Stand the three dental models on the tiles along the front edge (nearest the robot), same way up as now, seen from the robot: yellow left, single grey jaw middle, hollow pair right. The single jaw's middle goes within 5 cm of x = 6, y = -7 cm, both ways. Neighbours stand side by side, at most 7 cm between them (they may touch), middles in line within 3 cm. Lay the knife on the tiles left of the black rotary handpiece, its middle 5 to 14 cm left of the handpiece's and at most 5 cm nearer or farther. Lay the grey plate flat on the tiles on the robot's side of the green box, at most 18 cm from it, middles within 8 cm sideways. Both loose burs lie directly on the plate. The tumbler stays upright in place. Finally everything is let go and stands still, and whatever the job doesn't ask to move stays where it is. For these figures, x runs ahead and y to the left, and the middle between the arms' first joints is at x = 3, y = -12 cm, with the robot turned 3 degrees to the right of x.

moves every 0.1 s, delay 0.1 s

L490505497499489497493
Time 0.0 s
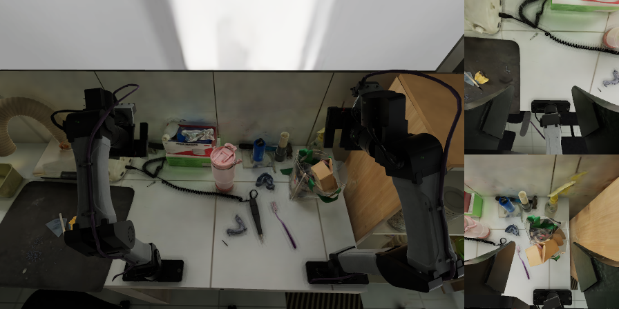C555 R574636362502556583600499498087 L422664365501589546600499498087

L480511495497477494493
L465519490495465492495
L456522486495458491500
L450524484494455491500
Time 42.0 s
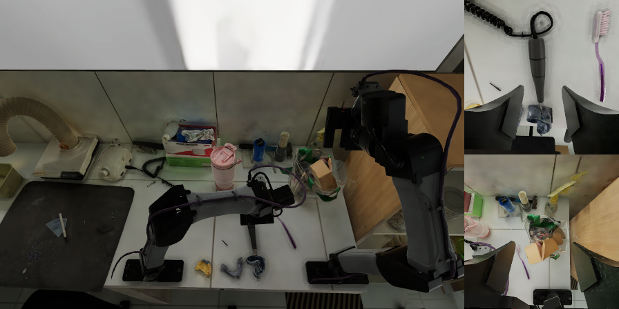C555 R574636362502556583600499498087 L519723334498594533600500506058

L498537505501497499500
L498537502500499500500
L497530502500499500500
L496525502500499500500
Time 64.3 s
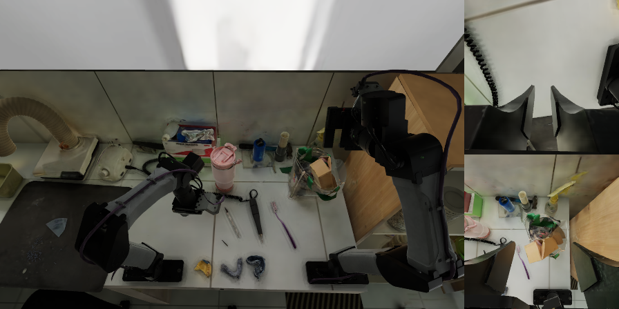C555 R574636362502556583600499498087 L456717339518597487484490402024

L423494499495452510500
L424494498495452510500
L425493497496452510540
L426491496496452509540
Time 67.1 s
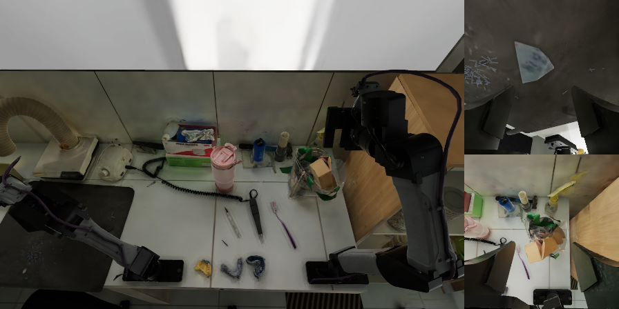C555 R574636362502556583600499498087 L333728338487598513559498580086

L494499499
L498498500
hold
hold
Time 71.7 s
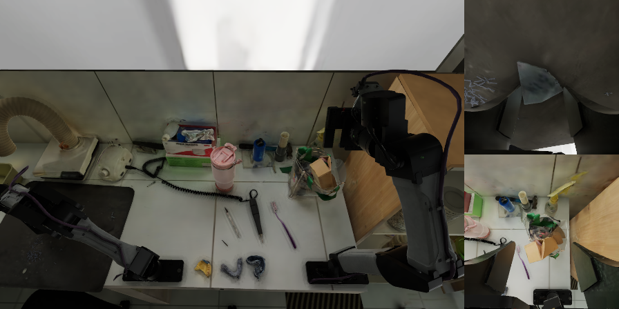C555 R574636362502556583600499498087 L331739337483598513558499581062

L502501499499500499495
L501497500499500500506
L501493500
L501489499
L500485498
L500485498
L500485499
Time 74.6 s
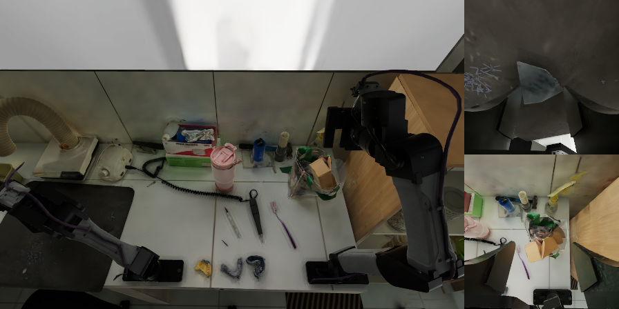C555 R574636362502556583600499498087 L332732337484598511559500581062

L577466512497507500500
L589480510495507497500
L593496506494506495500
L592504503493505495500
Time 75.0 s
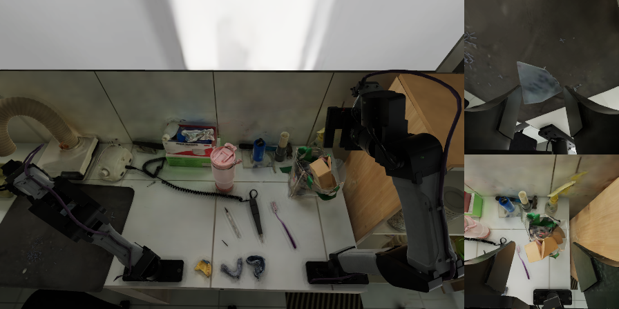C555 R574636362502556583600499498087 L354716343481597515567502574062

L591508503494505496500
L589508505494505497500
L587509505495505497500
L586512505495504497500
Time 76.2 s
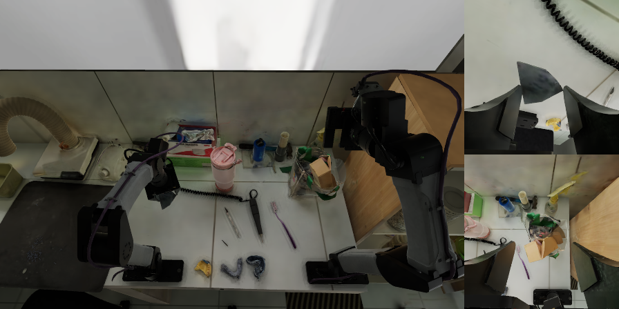C555 R574636362502556583600499498087 L441719357495598521594498534062

L535543509500502502500
L521543503499501503500
L508539500498498503500
L502535499499498503500
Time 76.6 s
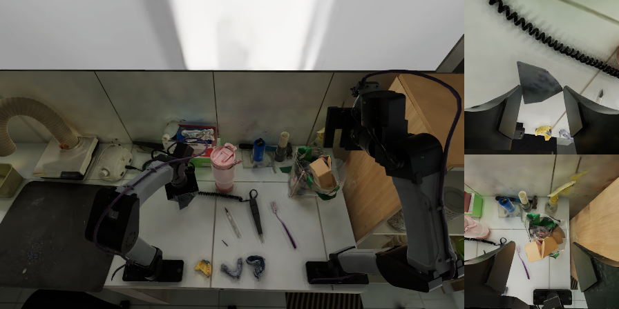C555 R574636362502556583600499498087 L454727359497598521596497527062

L500530500499498503500
L499529500499498503500
L498530497498498503500
L496531493497498504500
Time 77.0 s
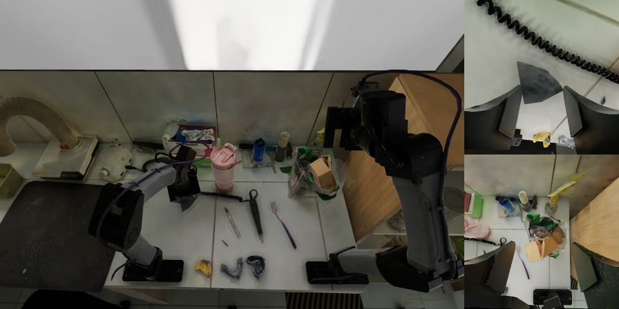C555 R574636362502556583600499498087 L455732359497598522596497527062

L495527492496498504500
L496522494497499503500
L497519495498499503500
L497518495498499503500
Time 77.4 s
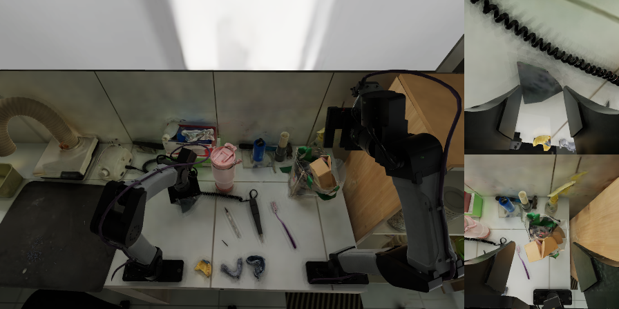C555 R574636362502556583600499498087 L455734359496598521596497528062

L496518494497499503500
L496518494497499503500
L496515494497499503500
L498509497
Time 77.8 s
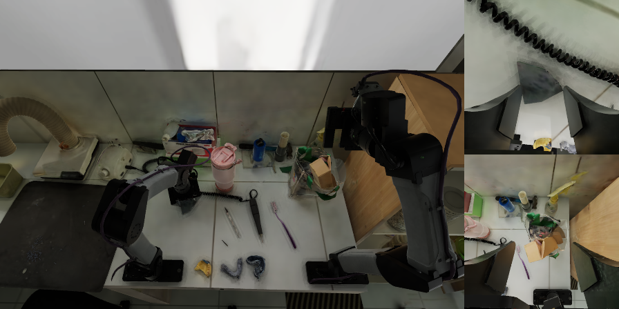C555 R574636362502556583600499498087 L454737358495598519596499528062

L500503500
hold
hold
hold
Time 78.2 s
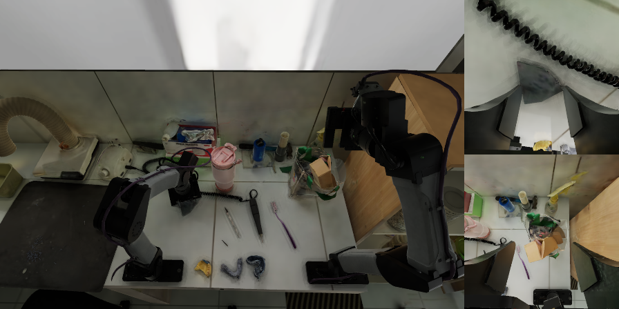C555 R574636362502556583600499498087 L454739358494598519596500528062

hold
hold
L499500499500500500517
L499500499500500500517
L499500499500500500512
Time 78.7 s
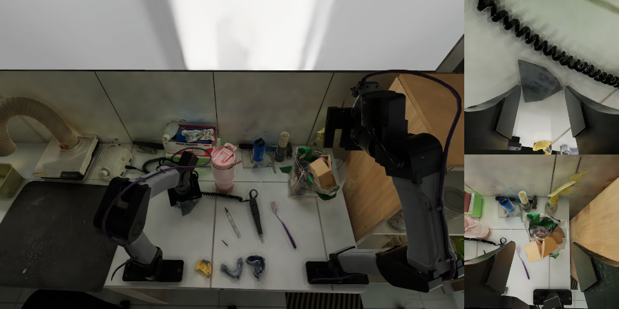C555 R574636362502556583600499498087 L454739358494598519596501529072

hold
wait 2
L498485490496496501500
L497471480493492502500
L507457473495488501500
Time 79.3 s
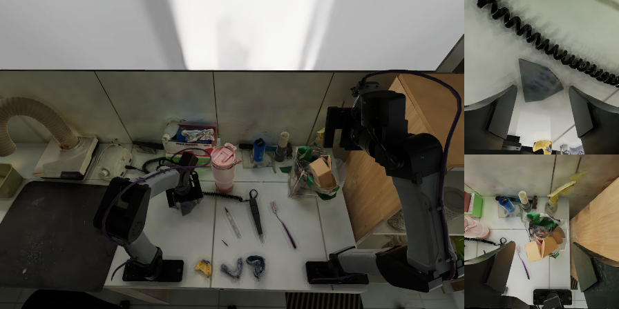C555 R574636362502556583600499498087 L454739356493598517595502530078

L518446471500485499500
L531448463503484497500
L535455455502483497500
L540467451501484499460
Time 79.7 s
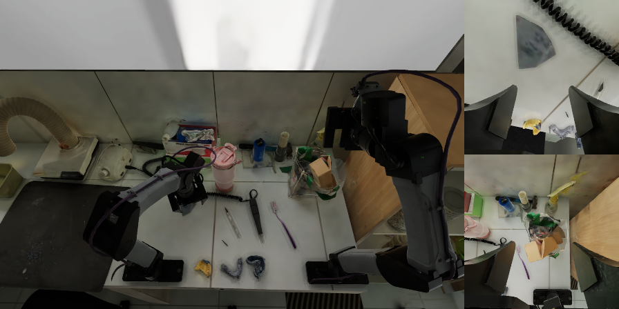C555 R574636362502556583600499498087 L462727348493598518592499539078

L542474453500485500460
L546482456501487500473
L548487459502488499500
L546499462502492499500
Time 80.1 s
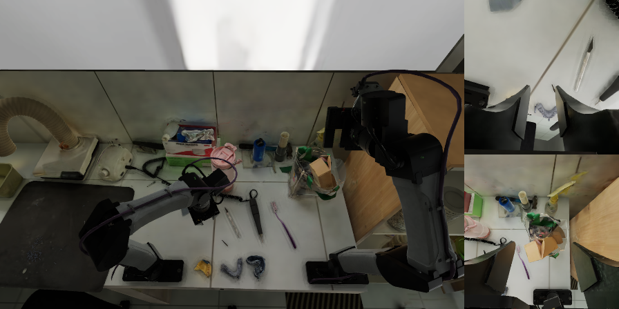C555 R574636362502556583600499498087 L478721332495598519590497543037

L544510465501495500500
L525518474500497503500
L513522483500498504500
L506513495501497502500
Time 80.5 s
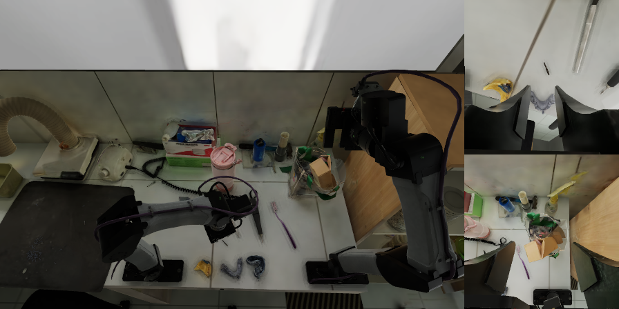C555 R574636362502556583600499498087 L490726319491598518591500542036

L501507499
L500502501
hold
hold
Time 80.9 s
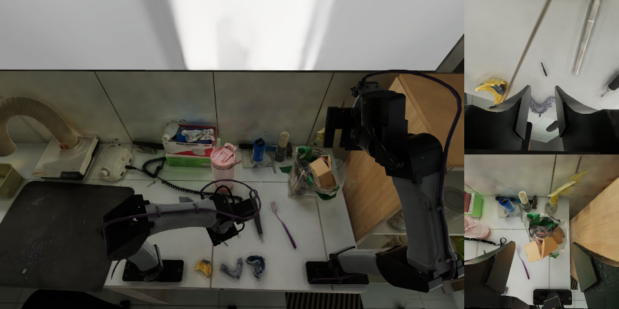C555 R574636362502556583600499498087 L491728319491598518590500544036

L498501500
L498501500
L498500499
L498500499
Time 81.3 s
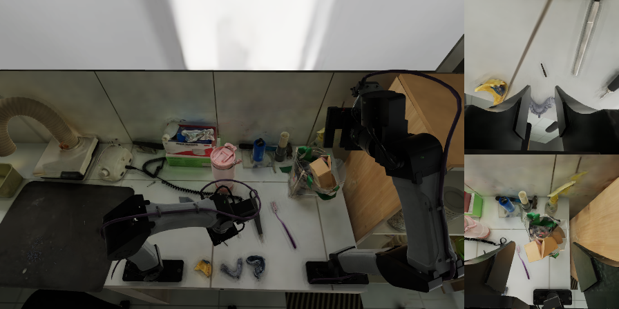C555 R574636362502556583600499498087 L491729319490598519589500545036

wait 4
L505509503501503498500
L512519507502505495500
L509527506501505497500
L505529504500504498500
L504521504500503498500
L504514504501502498500
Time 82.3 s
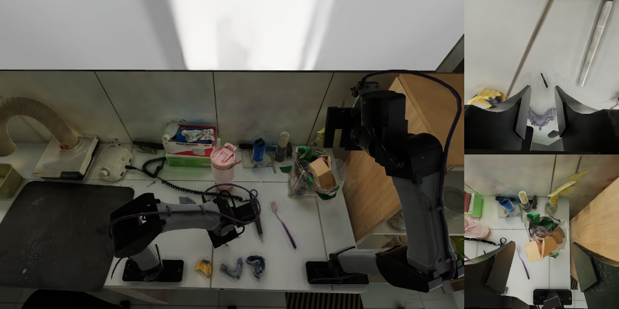C555 R574636362502556583600499498087 L490737319489598519590502543036

L505509504501502497500
L503508503500502498500
L501507503
L502504503
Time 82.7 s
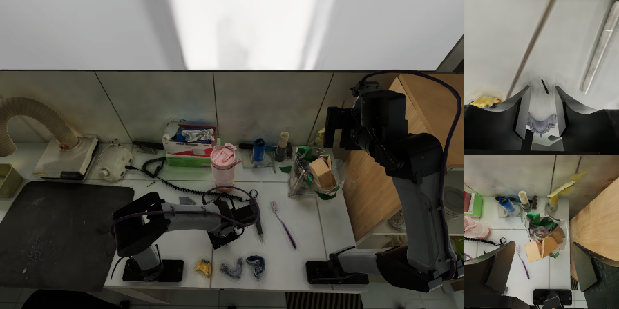C555 R574636362502556583600499498087 L490739319489598519590502543036

L503504502
L503504502
L502504502
L502504503
L502504503
L502504502
L503504502
L502504502
L502504503
L502504503
L503504502
L503502502
L502501502
L502501503500502499464
L502501503500502499464
L502501502500502499482
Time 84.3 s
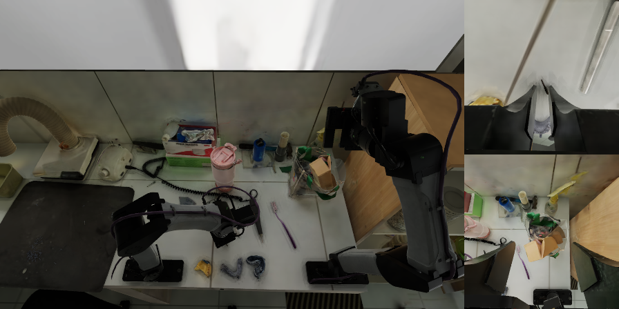C555 R574636362502556583600499498087 L490739319489598519591502542010

L502501503
L502501503
L502501503
L502497503
L502493503
L502490503
L502486503
L502486503
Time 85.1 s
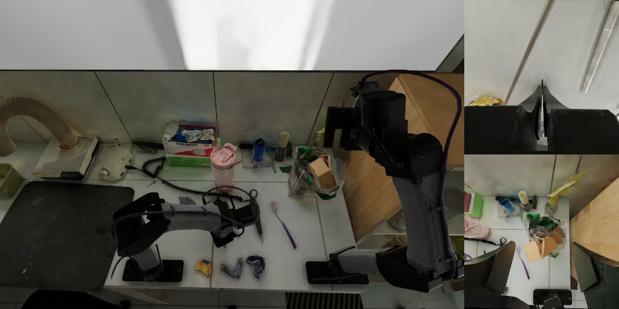C555 R574636362502556583600499498087 L490739319489598519591502542002

L503486503
L504487503
L505487504501501497498
L505487504501501497498
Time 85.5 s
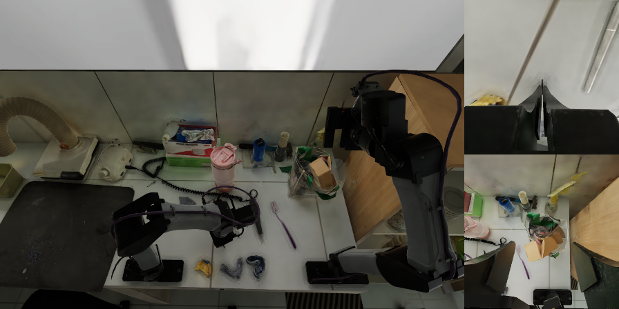C555 R574636362502556583600499498087 L489739318488598518591503542002

L506487505501501497498
L505489504501502497498
L503493502
L500498501
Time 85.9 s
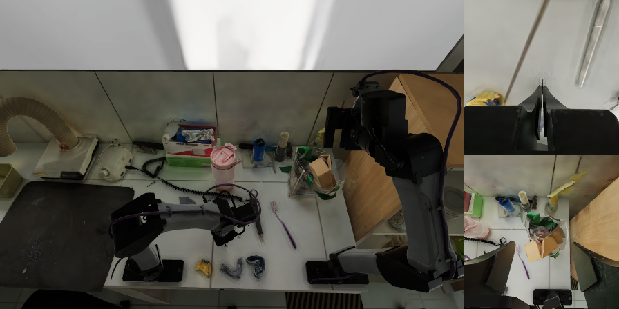C555 R574636362502556583600499498087 L491736319491598519591501541002

hold
hold
hold
hold
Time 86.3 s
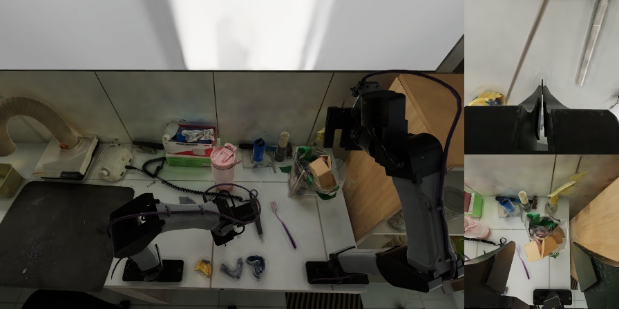C555 R574636362502556583600499498087 L491736319491598519592501540002

hold
L491485500498497503498
L481470499497494506498
L469459516498484503498
L459456530499475499498
L446469545500465497498
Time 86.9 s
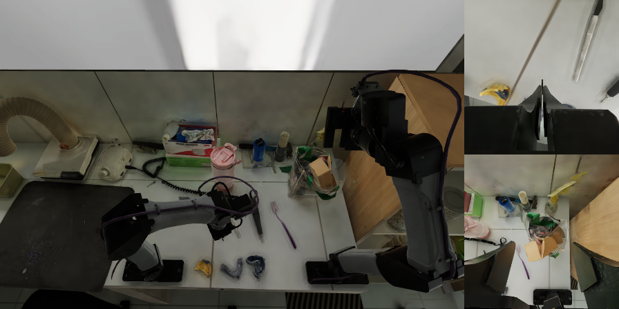C555 R574636362502556583600499498087 L487727324489598518588501548002

L442480550501461497498
L442497553500459498498
L443510554500458499498
L452522549500463499498
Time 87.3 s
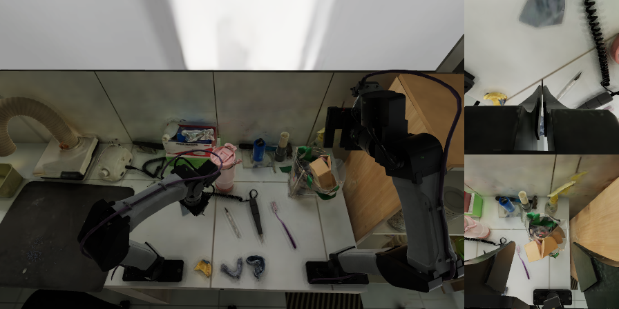C555 R574636362502556583600499498087 L467719342485598516558496581002

L462531545500468499498
L478536531500479500498
L486538519499486500498
L495533509500492500498
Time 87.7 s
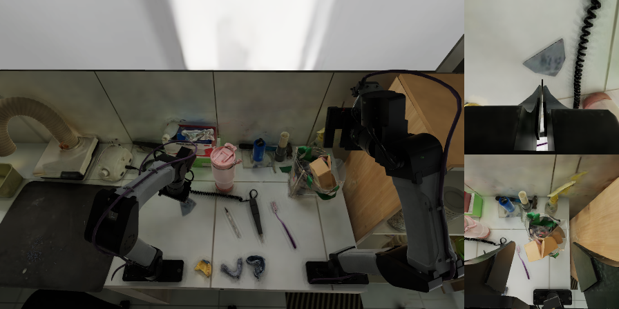C555 R574636362502556583600499498087 L453726354480598507530499595002

L497530504500494500498
L500527503500496499498
L500525502501496499498
L500526499499497500498
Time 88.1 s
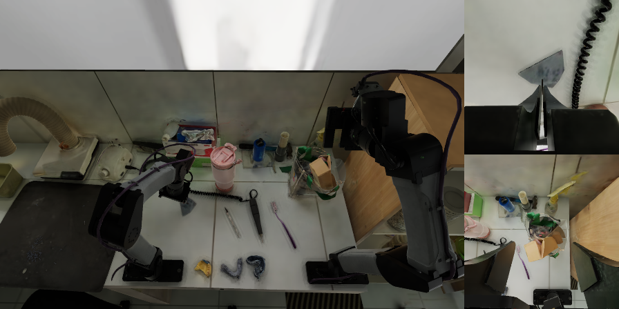C555 R574636362502556583600499498087 L451731355480598506526499596002

L500526495498497500498
L500522496498497500498
L500517497499497500498
L501514498
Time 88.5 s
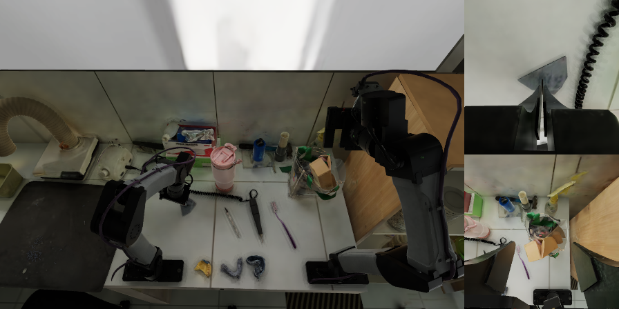C555 R574636362502556583600499498087 L451735355479598505526500597002

L501513498499497500498
L500513497499497500498
L500513497499497500498
L500511497
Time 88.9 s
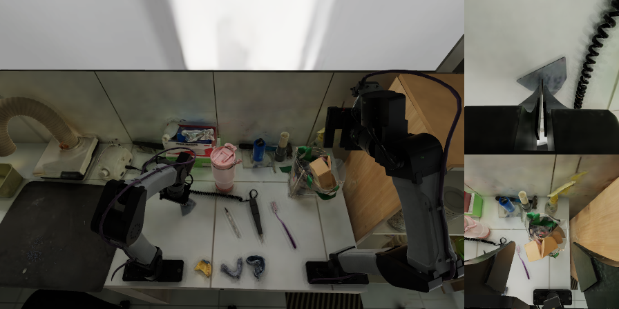C555 R574636362502556583600499498087 L451736355479598505525500597002

L501507499
L502503501
hold
hold
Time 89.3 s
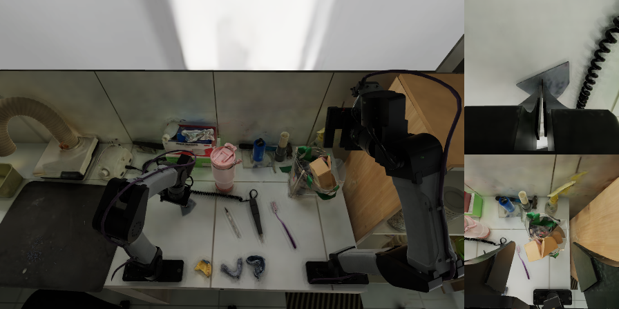C555 R574636362502556583600499498087 L451738354479598505523500597002

hold
L500500498
L500500498
hold
L500500498499501500514
L500500498499501500513
L500500498499500500510
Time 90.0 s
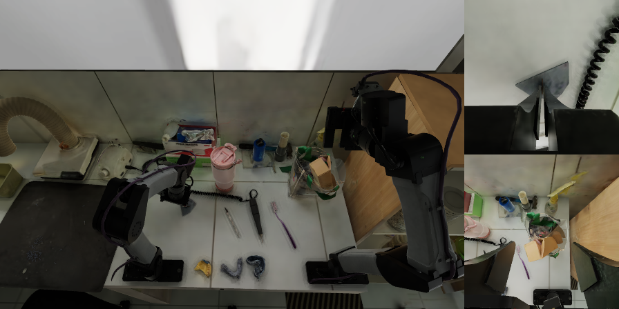C555 R574636362502556583600499498087 L451738354479598505523500597009

hold
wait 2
L497484491495499500500
L494469484491497499500
L483454500494486495500
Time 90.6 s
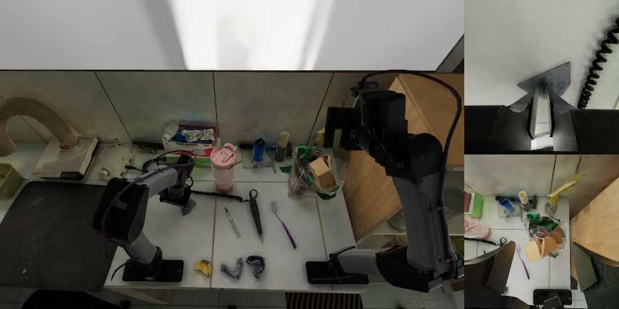C555 R574636362502556583600499498087 L450738353479598502523503597014

L472443521501475490500
L457446536506465488500
L450455539507461486500
L445470540507460486518
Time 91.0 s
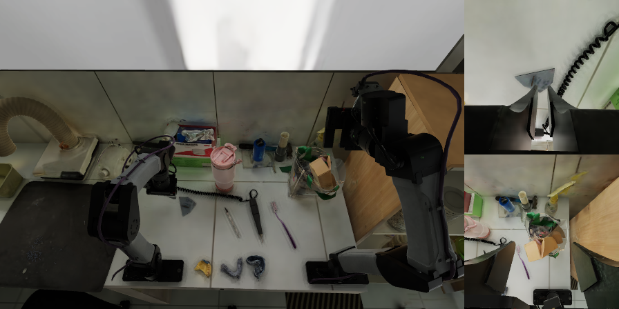C555 R574636362502556583600499498087 L439725361487599498495501600014

L443481543508460486518
L445499540507465487511
L447509538508469489500
L464517527506478493500
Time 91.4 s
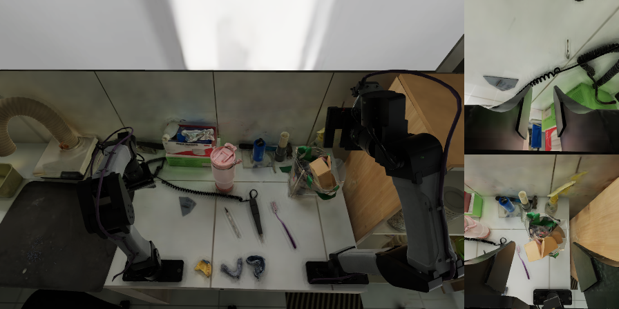C555 R574636362502556583600499498087 L418723370499600499454500589032

L477521519504486495500
L490512515504493498500
L496505513504496499500
L498500510504498499500
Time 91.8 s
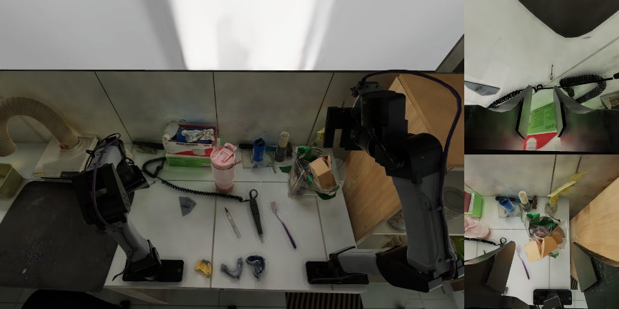C555 R574636362502556583600499498087 L411729373504600499442503581032

L498498508504498499500
L498498507503498499500
L498499507503498500500
L498499506503498500500
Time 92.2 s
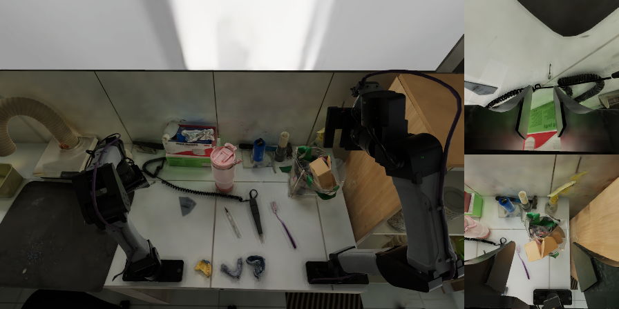C555 R574636362502556583600499498087 L411729374504600500441502581032

L499499505
L499499503
hold
hold
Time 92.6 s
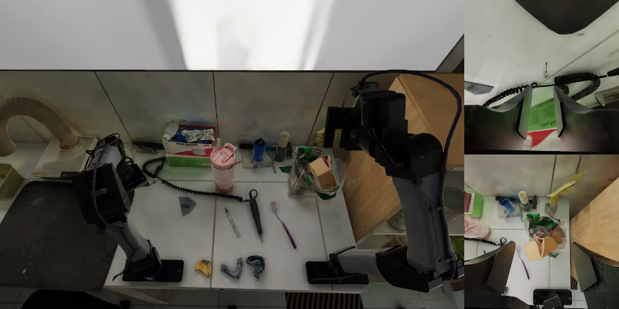C555 R574636362502556583600499498087 L411729376504600502440500580032

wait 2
L497508507502501501500
L493517514504501502500
L495526510502501501500
L498531501499501500500
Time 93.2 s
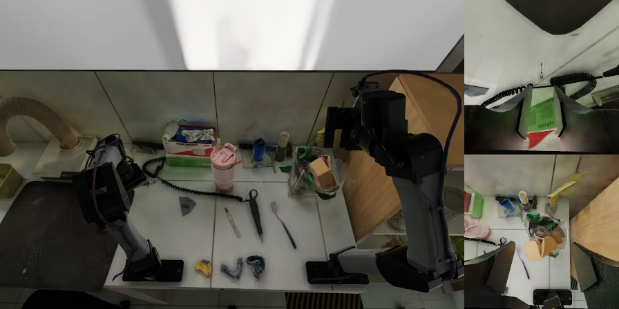C555 R574636362502556583600499498087 L409732378503600505440498580032

L500525497
L500517498
L500511500500501500500
L500510499
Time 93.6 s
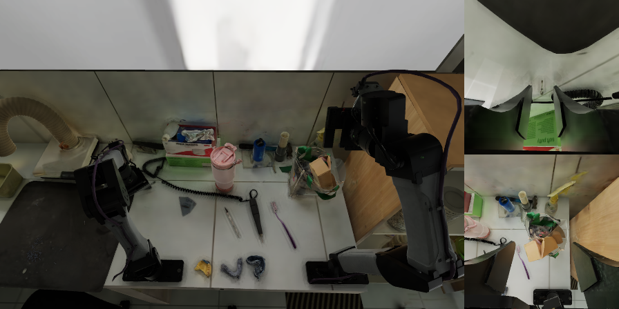C555 R574636362502556583600499498087 L410739377504600503440500580032

L501508498
L501506497
L501504498
L501503498
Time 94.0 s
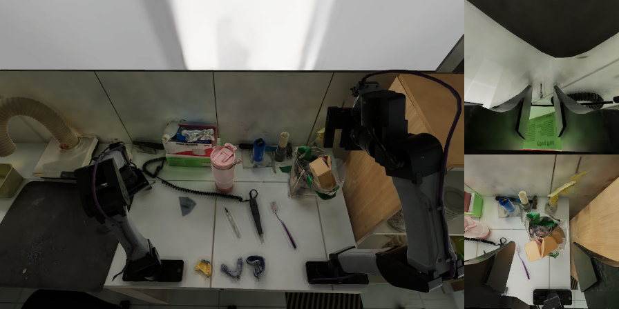C555 R574636362502556583600499498087 L409740377504600503439500580032

L501503497
L501503497
L501502498
L501502498
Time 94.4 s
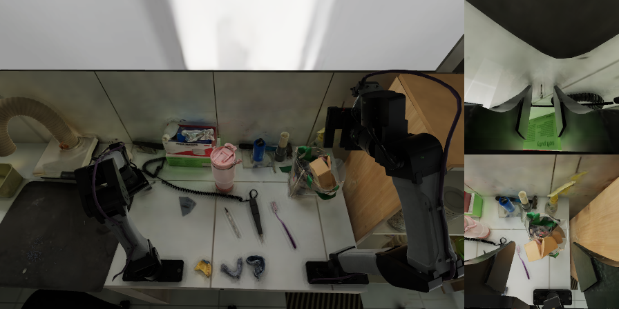C555 R574636362502556583600499498087 L410740377504600503440500580032

L501502498
L500502498
L501502498
L501502498
L501502498
L501502498
L501502498
L501502498
L501502498499500500468
L501502498499500500468
L502502497498500499484
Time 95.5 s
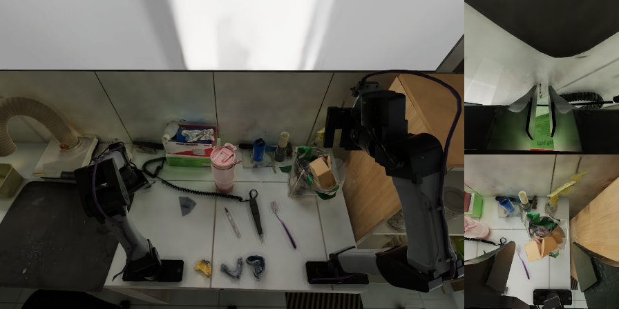C555 R574636362502556583600499498087 L410740378504600505440499580009

L501502496
L501502496
L501502496
L501497496
L501493496
L501490496
L501486496
L501486496
L501486497
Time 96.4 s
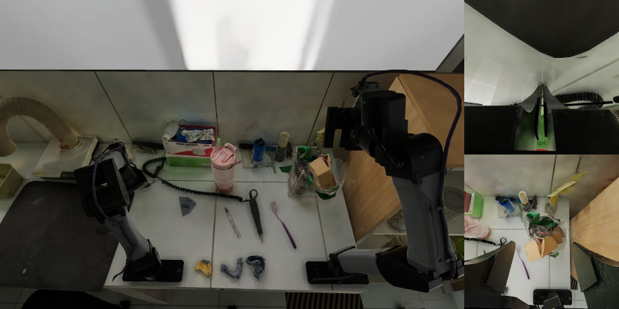C555 R574636362502556583600499498087 L410740377505600504440500580003

L499486500
L498486501
L498486503
L498486504
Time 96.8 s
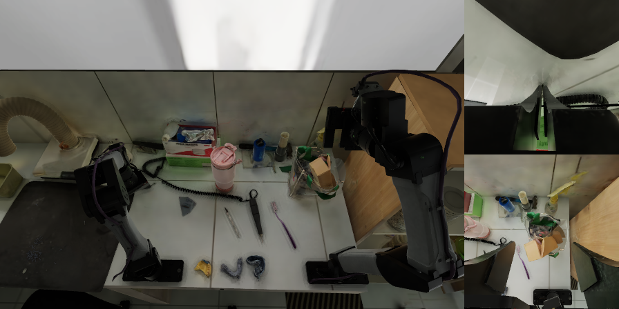C555 R574636362502556583600499498087 L411740375506600501440503580003

L497486507502500502498
L495488509504500502498
L496490507504500502498
L497493504503500502498
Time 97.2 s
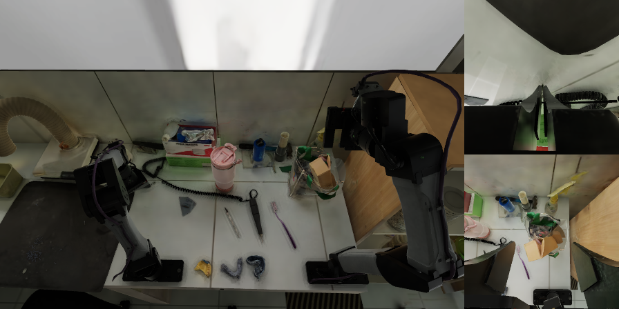C555 R574636362502556583600499498087 L410739376507600500440504580003

L498494504503500502498
L498494504
L498496503
L499498502
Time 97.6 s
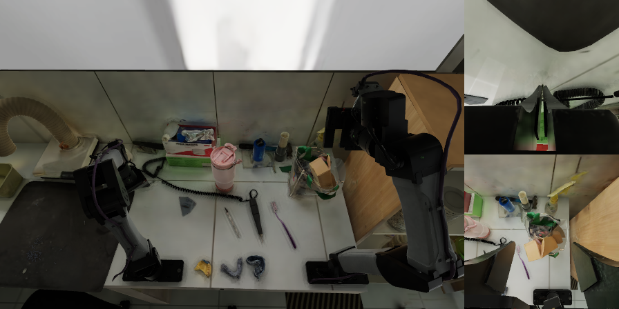C555 R574636362502556583600499498087 L410737376505600502440502580003

L499500502
hold
hold
hold
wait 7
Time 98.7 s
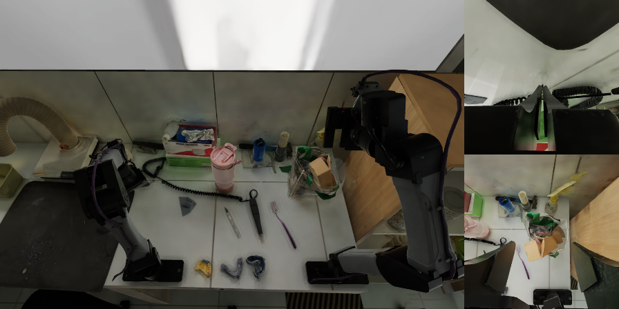C555 R574636362502556583600499498087 L410737376505600503440501580003

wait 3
L505487491496505499498
L510473483494509498498
L524461479495520499498
L537455476498529500498
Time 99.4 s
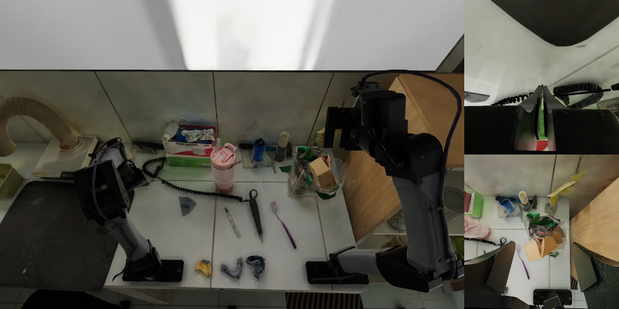C555 R574636362502556583600499498087 L410734376505600502442501582003

L554464474499539500498
L562476472499544500498
L565496471498545500498
L565511468496544500498
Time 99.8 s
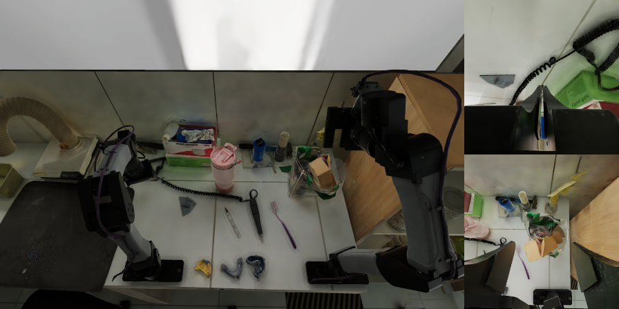C555 R574636362502556583600499498087 L426721374503600507476494597003

L556524470495537500498
L546529477498531500498
L529530483499521499498
L517531486498514499498
